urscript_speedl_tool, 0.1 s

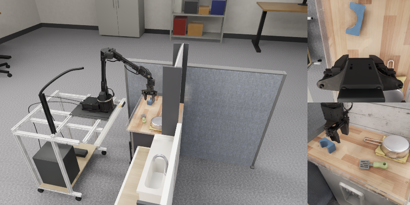R -32 741 1172, 1 100 -1, 97 -1 -23, 38. Camera 821, 0 55 84, 100 0 0

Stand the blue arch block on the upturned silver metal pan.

speedl(in_tool([0.143, 0.003, -0.004, -0.06, 0.03, 0.28]), a=5)
rq_move(56)
